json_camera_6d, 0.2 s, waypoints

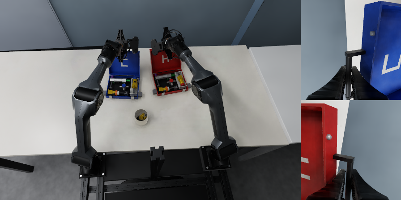R 80 -320 1025, -15 -29 95, -16 -94 -31, 10. L -150 -293 1006, 3 -21 98, -4 98 21, 9. Camera 922, 0 -47 -88
{"right": {"position": [0.080, -0.320, 1.025], "rotation": [-0.975, 0.201, -0.091, -0.164, -0.936, -0.312], "gripper": 0.010}, "left": {"position": [-0.150, -0.293, 1.006], "rotation": [0.999, 0.041, -0.025, -0.035, 0.977, 0.208], "gripper": 0.009}}

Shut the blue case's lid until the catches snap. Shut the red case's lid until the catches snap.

{"right": {"position": [0.084, -0.320, 1.026], "rotation": [-0.978, 0.187, -0.096, -0.150, -0.941, -0.305], "gripper": 0.009}, "left": {"position": [-0.151, -0.292, 1.010], "rotation": [0.999, 0.043, -0.020, -0.038, 0.977, 0.211], "gripper": 0.008}}
